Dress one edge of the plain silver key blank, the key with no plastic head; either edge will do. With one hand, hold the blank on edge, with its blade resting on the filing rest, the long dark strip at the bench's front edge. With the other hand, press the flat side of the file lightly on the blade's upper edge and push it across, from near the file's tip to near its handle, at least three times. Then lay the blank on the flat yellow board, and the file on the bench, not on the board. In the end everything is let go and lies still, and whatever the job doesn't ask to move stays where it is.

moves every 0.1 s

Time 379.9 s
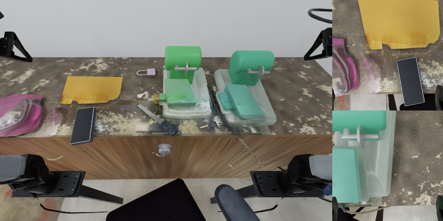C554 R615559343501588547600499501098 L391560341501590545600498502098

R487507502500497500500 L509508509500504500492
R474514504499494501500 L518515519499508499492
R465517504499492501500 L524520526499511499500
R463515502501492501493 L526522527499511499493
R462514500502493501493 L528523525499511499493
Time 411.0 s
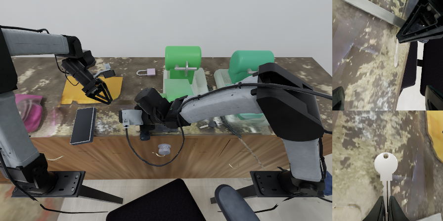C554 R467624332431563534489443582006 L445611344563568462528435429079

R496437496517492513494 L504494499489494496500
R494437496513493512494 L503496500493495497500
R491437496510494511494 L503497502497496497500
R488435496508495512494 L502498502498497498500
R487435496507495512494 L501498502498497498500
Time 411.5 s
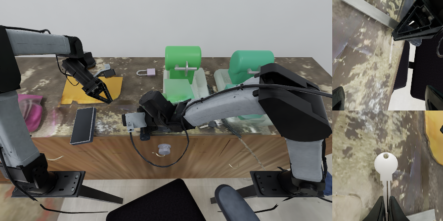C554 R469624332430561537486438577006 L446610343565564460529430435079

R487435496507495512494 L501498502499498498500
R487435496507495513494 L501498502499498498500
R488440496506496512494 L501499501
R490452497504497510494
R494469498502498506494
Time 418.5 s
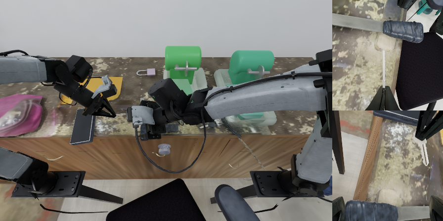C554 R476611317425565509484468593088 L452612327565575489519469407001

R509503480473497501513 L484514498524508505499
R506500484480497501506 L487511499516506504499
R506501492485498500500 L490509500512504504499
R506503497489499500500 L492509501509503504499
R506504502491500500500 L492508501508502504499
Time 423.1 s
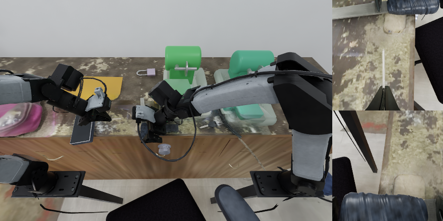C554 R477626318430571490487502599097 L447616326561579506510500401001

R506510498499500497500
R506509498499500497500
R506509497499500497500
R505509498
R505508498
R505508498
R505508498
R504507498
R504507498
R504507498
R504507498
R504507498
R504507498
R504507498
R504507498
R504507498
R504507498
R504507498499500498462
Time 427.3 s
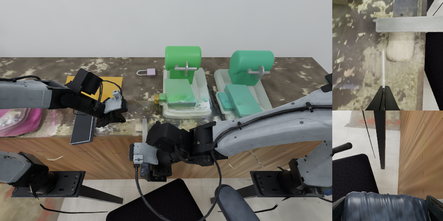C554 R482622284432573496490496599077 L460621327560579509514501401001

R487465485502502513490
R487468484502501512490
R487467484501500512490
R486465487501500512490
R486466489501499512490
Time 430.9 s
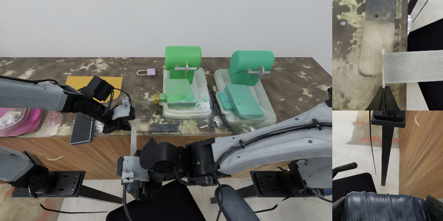C554 R474616273423563497491493599077 L465627321559580498508492401001

R500518505500501497490 L493510503500497506499
R501518505500501496490 L493510503500497506499
R502519505500501496490 L493510503500497506499
R502519505500501496490 L493510503500497506499
R503517505500501496490 L493510503500497506499
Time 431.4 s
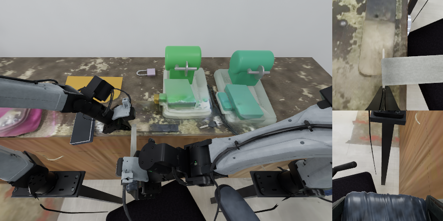C554 R473618274424564497491493599077 L466627321560580498508492401001

R502510504 L493510503500497506499
R502505502 L493510503500497506499
R501503501 L493510503500497506499
R501502500 L493510503500497506499
R501502500 L493510503500496506499
L493510503500497506499
L493510503500497506499
L492510503500497506499
L492510503500497506499
R501502506500501500490 L494508504500497506499
R501502512500503500490 L495506504501497505499
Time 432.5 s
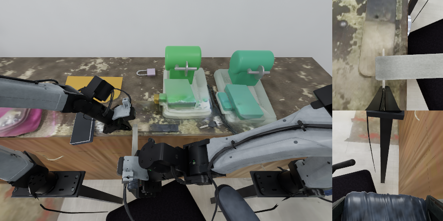C554 R474620275424565498492494599077 L466628321560580498508491401001

R504517510499502498490 L495506504501497505499
R506531504497501496490 L494506504501497505499
R508534498497500495490 L494506504501497505499
R510526505498501496490 L494506504501497505499
R510518514498503496490 L494506504501497505499
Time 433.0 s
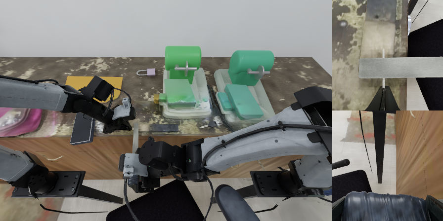C554 R473624279424565500494493600077 L466628321560580498508491401001

R511518523498503495490 L494506504500497505499
R510517529498502495490 L495506504500497505499
R508516531498501496490 L495506504501497505499
R506515531497500496490 L495506504501497505499
R505514531497500496490 L494506503500498505499
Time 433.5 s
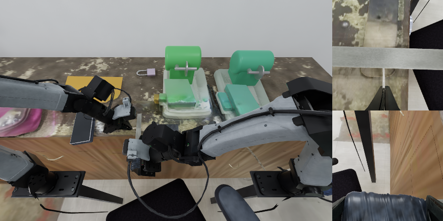C554 R473625291424565503496491600077 L466627322559580499509492401001

R504514530497500496490 L494506503500498505499
R504514530497500496490 L495506503501498504499
R504514530497500496490 L495506502501498504499
R504514530498500497490 L494506501500499504499
R505515531498499497490 L494506500499499504499
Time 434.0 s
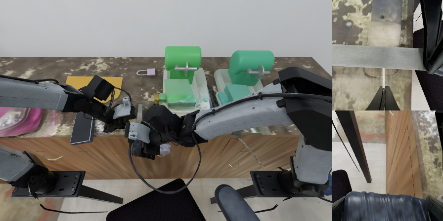C554 R472625305424565502497492600077 L466628323559581500510493401001

R503502513498498498490 L495505500500499503499
R500488497498497499490 L496505500500499503499
R498484488499496500490 L496505499499499503499
R499481475499497501490 L496505499499499503499
R500478462500497502490 L496505499
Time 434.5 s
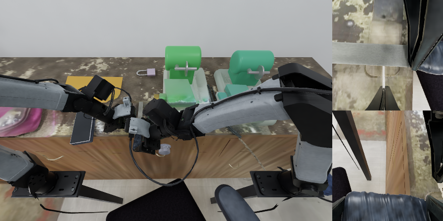C554 R472625306426567501495494600076 L466628323559581500510493401001

R500476449500498502490 L496505500
R501477458 L496505500
R503481463 L496505499
R506486465500503502490 L496505499
R507488457 L496505500
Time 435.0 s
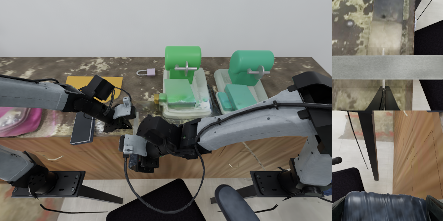C554 R472622291426567498492494599076 L466628323558581500510493401001

R504486467500502503490 L496505499
R504489469500502503490 L496505499
R505494469500503503490 L496505499
R509509478498503501490 L496505499
R511521489496502499490 L496505499
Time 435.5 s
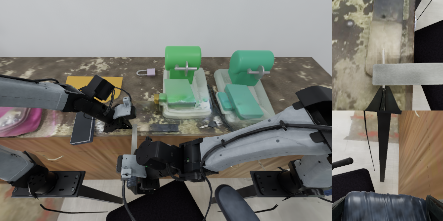C554 R472624277425566497491494599076 L466628323558581500510493401001

R511521501497503497490 L496505500
R510519510498503496490 L496505499
R511517519499505496490 L496505499
R511517529499504496490 L496505499
R510517532499503495490 L496505500
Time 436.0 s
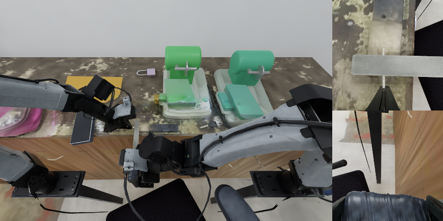C554 R472625283424565501495493600076 L466628323558581500510493401001

R509516531499501496490 L496505499
R507514529498500496490 L496505499
R505513530498500496490 L496505499
R504513531497500496490 L496505499
R504513531497500497490 L496505498
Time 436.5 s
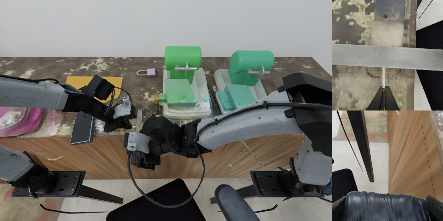C554 R472625297424565503496492600076 L466628323558581501510494401001

R505513530497500497490 L496505498
R505514530498500497490 L496505498
R505514530498499496490 L497505497
R503501514499498497490 L497505497
R500488498499497499490 L497505496
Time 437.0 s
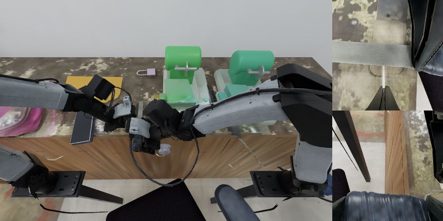C554 R472625308425566502496493600076 L465628324558582502511494401001

R498484488499497501490 L497505496
R499481475499497502490 L497505496
R500478462499498502490 L497505496
R500475449499498502490 L497505496
R501476458 L497504496
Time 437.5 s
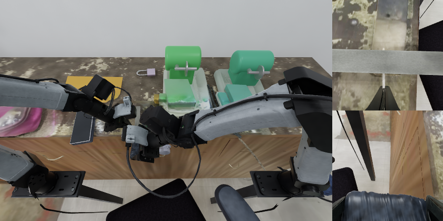C554 R471623297426567498492494599076 L465628324558582502511494401001

R504481463 L497504496
R506486464 L497504496
R506488458 L497504496
R504485466500502503490 L497504496
R504484472500502503490 L497504496
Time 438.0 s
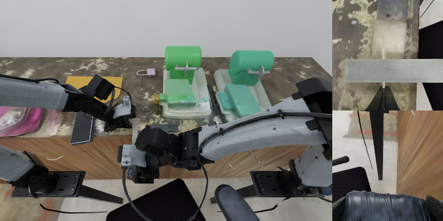C554 R472622283427568497491495599076 L465628324558582502511494401001

R505485477501503503490 L497504496
R505487475501502503490 L497504496
R505488475500502503490 L497504496
R505487480500502503490 L497504496
R504487492500502504490 L497504496
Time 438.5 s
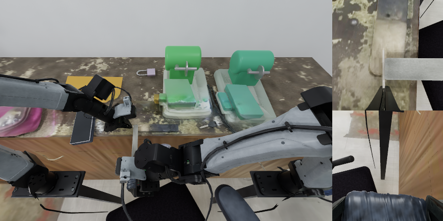C554 R473623275427568498492494599076 L465628324558582502511494401001

R503487499500502504490 L497504496
R503488504500502503490 L497504496
R504490506500502503490 L497504496
R504491506500501503490 L497504496
R504492508 L497504496
